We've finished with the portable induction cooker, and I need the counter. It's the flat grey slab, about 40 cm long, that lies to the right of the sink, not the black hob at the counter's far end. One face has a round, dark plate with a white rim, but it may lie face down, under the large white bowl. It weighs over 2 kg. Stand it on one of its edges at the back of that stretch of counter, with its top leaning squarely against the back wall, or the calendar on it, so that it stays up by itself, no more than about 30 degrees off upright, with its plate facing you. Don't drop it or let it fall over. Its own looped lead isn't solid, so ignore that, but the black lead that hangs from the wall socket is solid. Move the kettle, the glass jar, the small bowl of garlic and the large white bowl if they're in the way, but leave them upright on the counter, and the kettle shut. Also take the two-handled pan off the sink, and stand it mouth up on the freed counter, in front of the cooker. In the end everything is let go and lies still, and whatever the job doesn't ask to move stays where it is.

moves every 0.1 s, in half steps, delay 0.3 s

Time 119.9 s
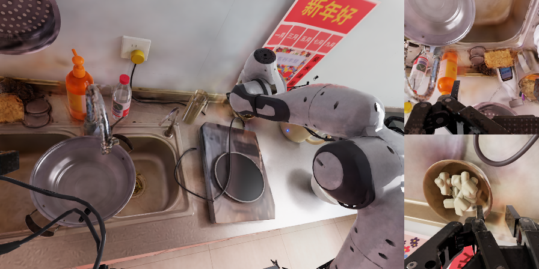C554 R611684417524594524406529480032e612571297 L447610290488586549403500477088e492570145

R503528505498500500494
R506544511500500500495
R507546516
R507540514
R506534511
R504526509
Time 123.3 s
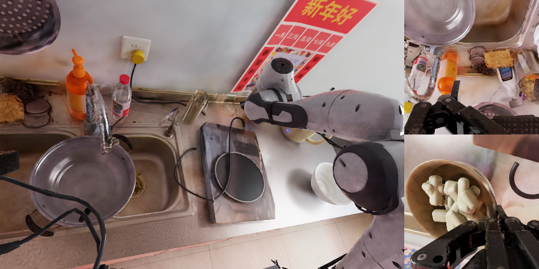C554 R627683407525594522406529480006e618563291 L447610290488586549403500477088e492570145

R556504393
R556504395
R554504394
R554506394
R550508392
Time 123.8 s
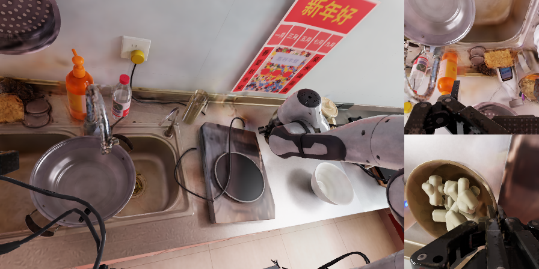C554 R644683380525594522406529480006e627551274 L447610290488586549403500477088e492570145

R546510391
R540512390
R536512389
R535514389
R533516388
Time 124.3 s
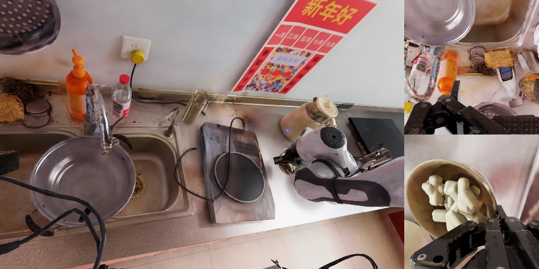C554 R657685351525594522406529480006e637545256 L447610290488586549403500477088e492570145

R527524407
R520530429
R510538469
R503544495
R498532508
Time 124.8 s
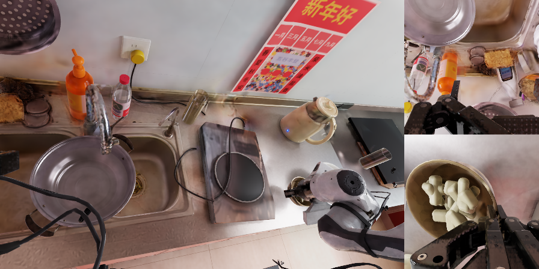C554 R666691323525594522406529480006e643543241 L447610290488586549403500477088e492570145

R498518508
R498504502502500500526
R498506498500500500526
R500504500500500500525
R498502502500500502515
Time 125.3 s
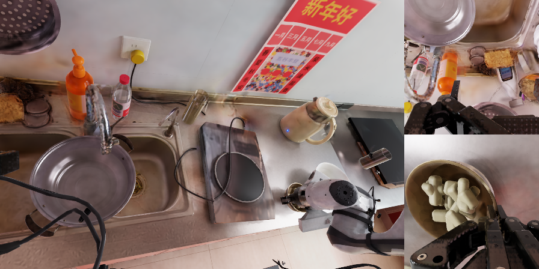C554 R667698320525594523407530480006e643545252 L447610290488586549403500477088e492570145

R498502502500500502505
hold
hold
hold
hold
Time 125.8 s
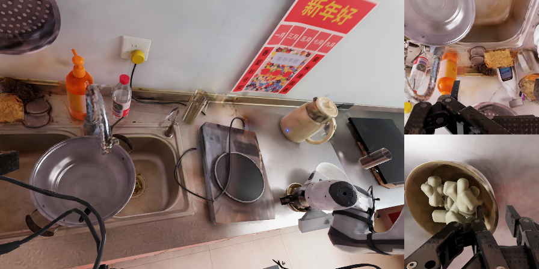C554 R667698320525594523407529480032e643545252 L447610290488586549403500477088e492570145

R493478493
R488456487
R474426489500502500540
R460416496498502502540
R440444545493504507540
R427476581488506510540
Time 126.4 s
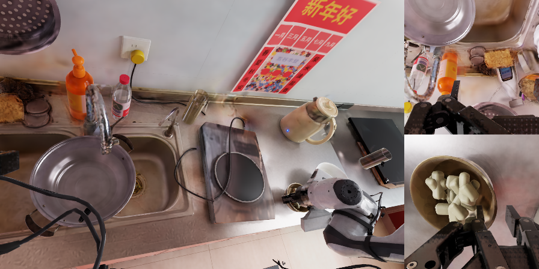C554 R665692320524594524406529480033e643544244 L447610290488586549403500477088e492570145

R427498612488506510534
R429496608490508510524
R436492597489508512514
R432492596489506512500
R429494602490506510500
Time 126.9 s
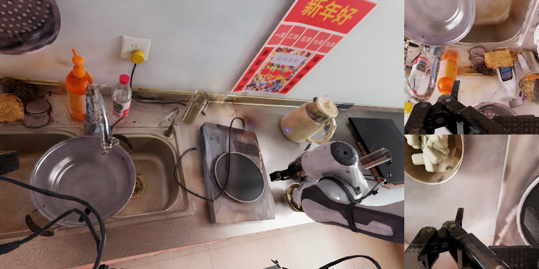C554 R648682338518597517404521483078e641543239 L447610290488586549403500477088e492570145

R429494600490506510500
R431492600489506512500
R429492602489508512500
R429500600490506510500
R429504600490504510500
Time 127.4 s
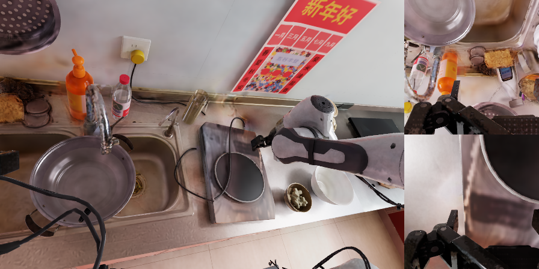C554 R630680364509599508401510489088e628547263 L447610290488586549403500477088e492570145

R435518591492504509500
R438528584493504505500
R443544570
R446550567
R464540548
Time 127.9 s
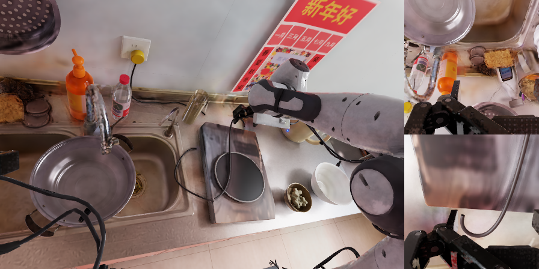C554 R612682390501600501400501493088e615559284 L447610290488586549403500477088e492570145

R475526534
R489504512
R496498501
R501498496
R499498496
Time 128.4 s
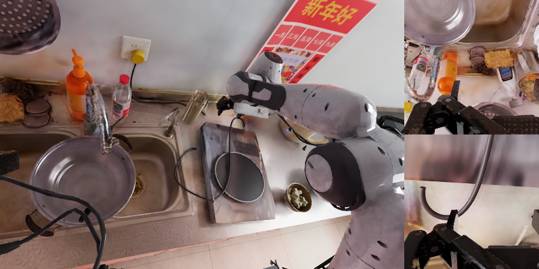C554 R602692403501600500400501494088e608572296 L447610290488586549403500477088e492570145

R496498497
hold
hold
hold
hold
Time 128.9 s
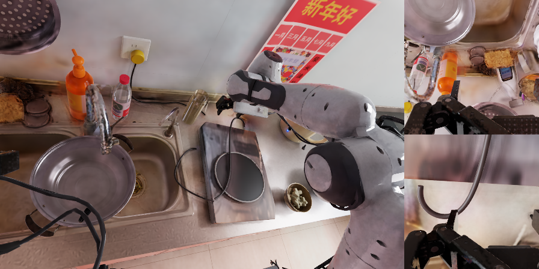C554 R601692403501600500400501494088e608572297 L447610290488586549403500477088e492570145

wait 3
R500514500
R500528502
R501546506
R498552508
R497550505
R497548504
R499542504
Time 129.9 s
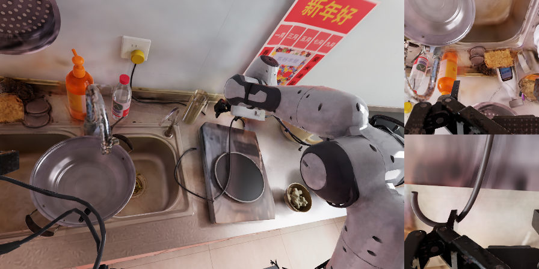C554 R601699403501600499400501494088e608575299 L447610290488586549403500477088e492570145

R501538506
R499520506
R499506506
R497498504
hold
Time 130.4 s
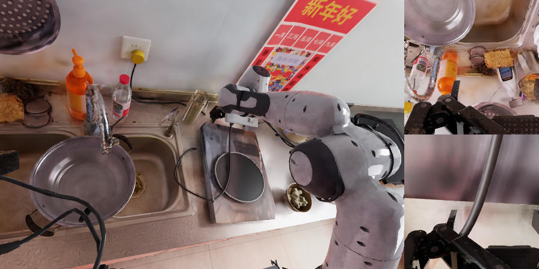C554 R601710403501600499400501494088e607580302 L447610290488586549403500477088e492570145

hold
hold
R501500494
R502500490
R503496486
R501492486
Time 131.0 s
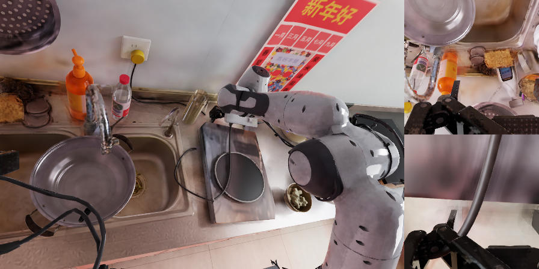C554 R601710403501600500400500494088e607580303 L447610290488586549403500477088e492570145

R501496486
R503500486
R503502486
R504500480
R505500475
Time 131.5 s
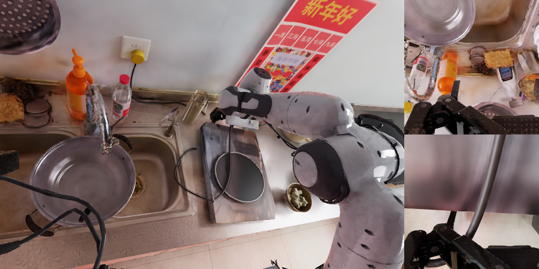C554 R601709400500600500400500494088e607578301 L447610290488586549403500477088e492570145

R505502466
R505506462
R505504462
R508502461
R508506459
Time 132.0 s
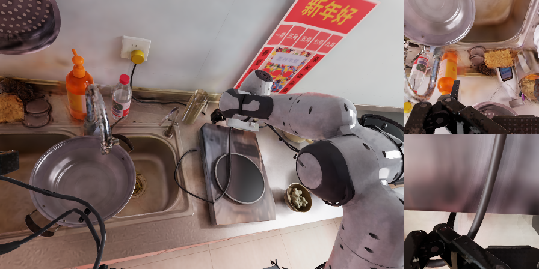C554 R601708398500600502400500495088e607576299 L447610290488586549403500477088e492570145

R508508461
R508510461
R508508459
R509504457494498499500
R509506457
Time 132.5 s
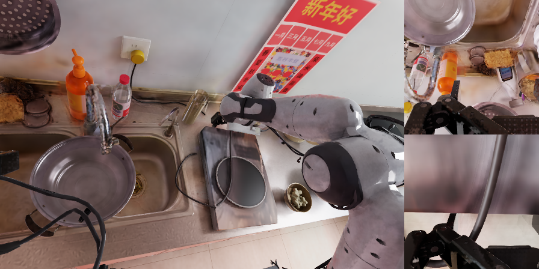C554 R602708394500600502400500495088e608573297 L447610290488586549403500477088e492570145

R510504451e504480482
R511504447
R508506459
R509508467
R510510459
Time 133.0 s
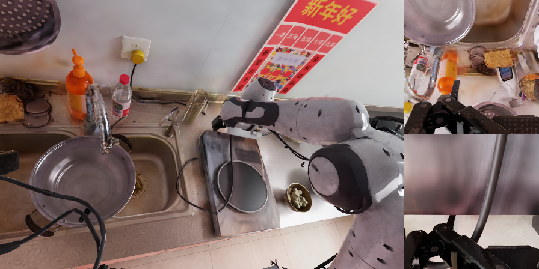C554 R602707389499600502400499495088e608570295 L447610290488586549403500477088e492570145

R509506455494498499500
R509512453494498499500e502486488
R511512447494498499500
R513510445492498498500e503484484
R514512442494498499500
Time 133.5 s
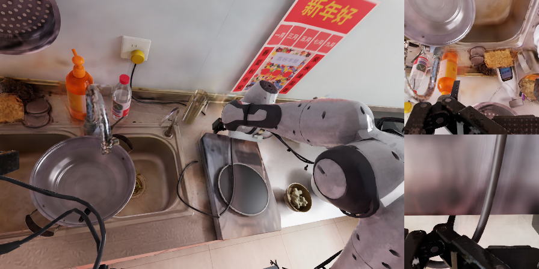C554 R602707386499600503400499495088e609568293 L447610290488586549403500477088e492570145

R510512451493500496500
R511518445493500496500e500488488
R515514438495500497500e502482480
R515514438
R511512447490500498500e501488486
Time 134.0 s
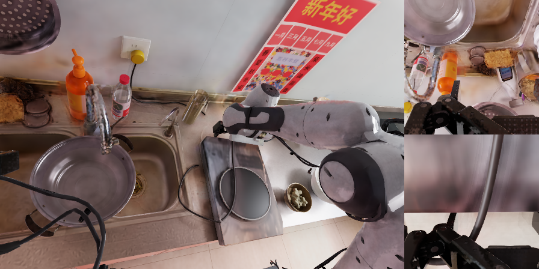C554 R603706383499600502400499494088e609566291 L447610290488586549403500477088e492570145

R511512445492500498500
R507512456492498498500
R507510455494498499500e502490488
R509506455
R507506463494500499500
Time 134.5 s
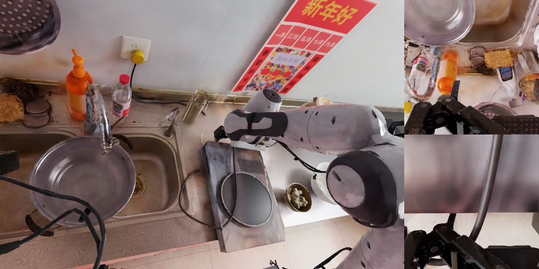C554 R604707377499600502400499494088e610563288 L447610290488586549403500477088e492570145

R508508471494500499500e501496494
R508506471
R507504477494500499500
R506506479495500497500
R504506478495500497500
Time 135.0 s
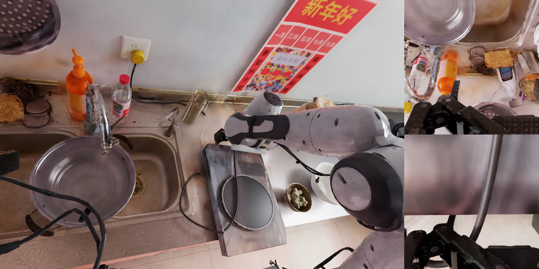C554 R604707374499600503400499494088e610562287 L447610290488586549403500477088e492570145

R500500500500500500500
hold
hold
hold
hold
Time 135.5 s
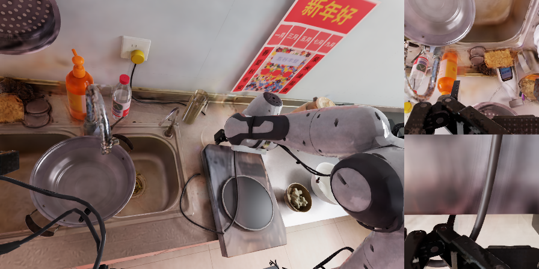C554 R604707374500600502400500494088e610562287 L447610290488586549403500477088e492570145

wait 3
R500476502
R499454504
R499418504
R500402502499500496500
R492406468503498486500
R485420432507496477500
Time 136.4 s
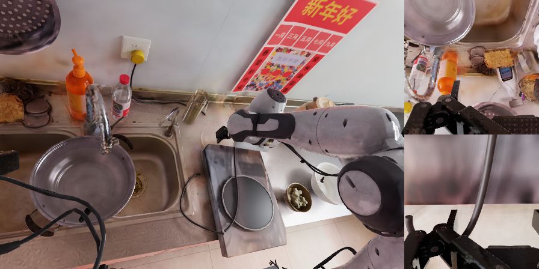C554 R604700375499600503400499494088e612559283 L447611290488586549403500477088e492570145

R477452391510492469500
R481468380513492468500
R485476379513492466500
R481472380515492466500
R479468380513492464500
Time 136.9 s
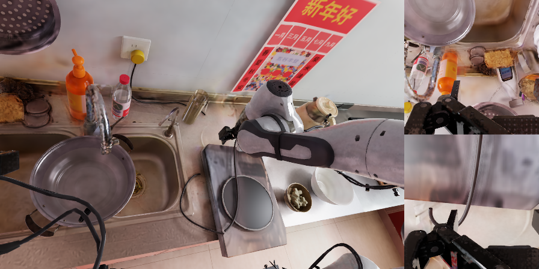C554 R599680359515599508402516489088e620548263 L447611290488586549403500477088e492570145

R477472379513492466500
R479476382515492464500
R481478382515492464500
R482486378516490460500
R482490378516490458500
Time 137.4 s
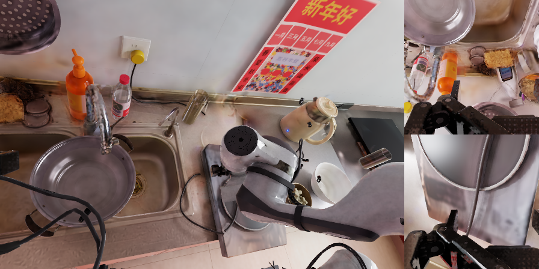C554 R594673327544587521413547484088e630543246 L447611290488586549403500477088e492570145

R486502377518488453500
R487508379518488451500
R488514387520488451500
R487516391518488451500
R491532404518488453500
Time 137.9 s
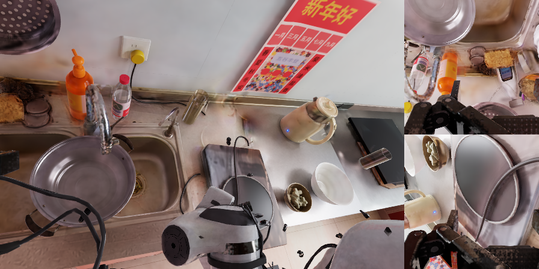C554 R590671294570560539441579484088e620544241 L447611290488586549403500477088e492570145

R491548413519488455500
R496574446516492462500
R498592471514494470500e365624512
R502596500510496482500e397616516
R502594511507496485500
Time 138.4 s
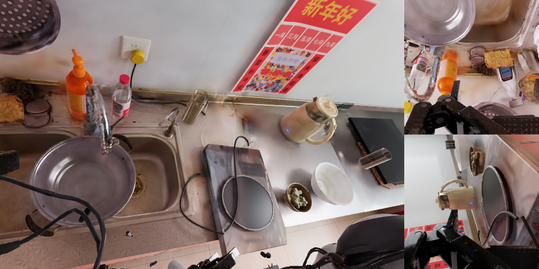C554 R589680267582518555483598493088e583560242 L447611290488586549403500477088e492570145

R500568510506496491500
R496548509505496493500
R495518505
R495502503
R497496504
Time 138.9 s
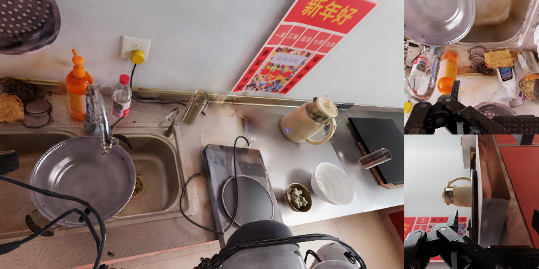C554 R591702266581500558500600499088e559586244 L447611290488586549403500477088e492570145

R499498504
hold
hold
hold
hold
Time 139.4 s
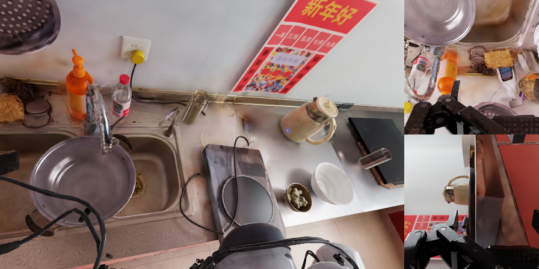C554 R590703267581499559501600500088e558589243 L447610290488586549403500477088e492570145

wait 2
R515500509
R527500520
R539500528
R541498531
R541498529
R538500526
R529500520
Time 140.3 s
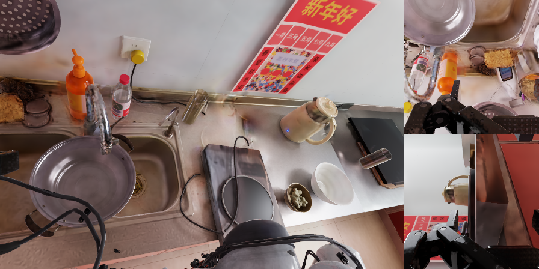C554 R596703271581499559501600501088e558588245 L447610290488586549403500477088e492570145

R523500517
R512500511500500502460
R505500505500500502460
R500498500500500500460
R500498500500500500460
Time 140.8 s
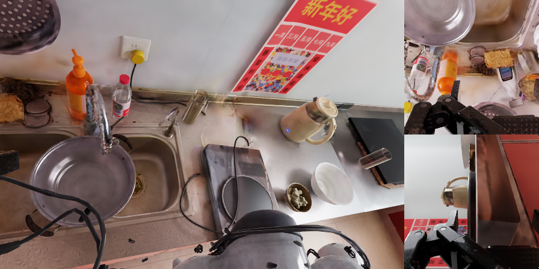C554 R604703277581499559501600501085e560586248 L447610290488586549403500477088e492570145

R500498500500500500460
R500500500500500500460
R500500500500500500460
R500502500500500500460
R500502500500500500460
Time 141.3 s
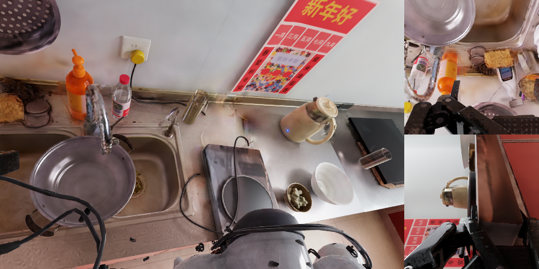C554 R604703277581499559500600501042e560585248 L447610290488586549403500477088e492570145

R500502500500500500460
R500492500498500502490
R500482502495500503490
R493466507492504509490
R485450511492506511490
R476440518493510515490
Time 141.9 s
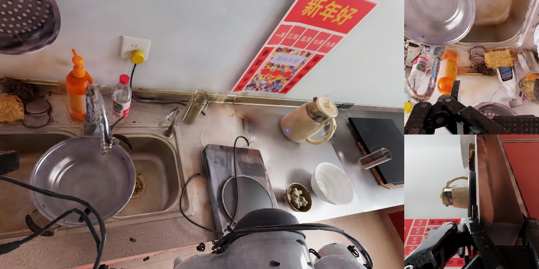C554 R604703277581501559499600500041e561583248 L447610290488586549403500477088e492570145

R473438521495512515490
R468436526496516520490
R465434532496518522490
R466430538497520526490
R465430540499522526490
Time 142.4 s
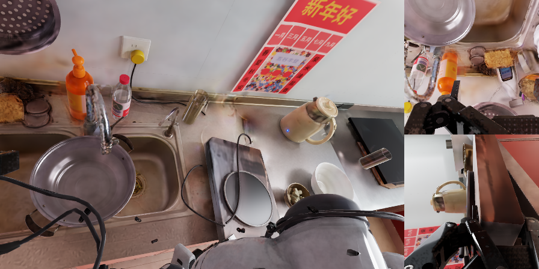C554 R597691282584519551481598495041e577565251 L447610290488586549403500477088e492570145

R469428545500524529490
R470426547502526531490
R476426550504526533490
R482426549504526531490
R488432549506526532490
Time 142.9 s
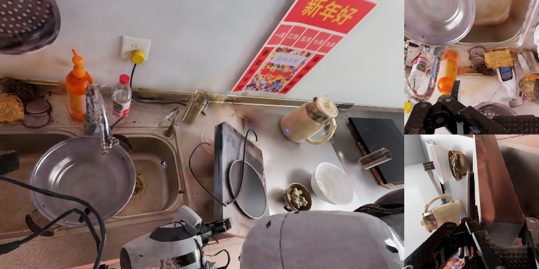C554 R587677291584542534456590500041e596552250 L447610290488586549403500477088e492570145

R493434547507528534490
R499438545511528535490
R502442541514528533490
R505450534515528529490
R511454529515528529490
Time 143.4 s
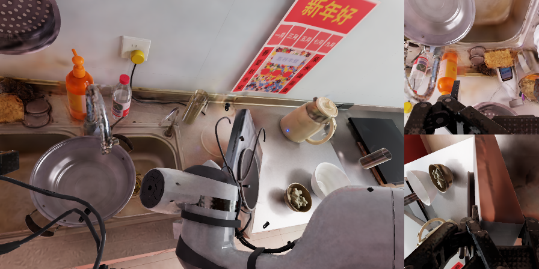C554 R581662304572568517430569520041e616544246 L447610290488586549403500477088e492570145

R514460521517526528490
R517466518519526528490
R516474511520524524490
R515478509518522524490
R516482503516520520490
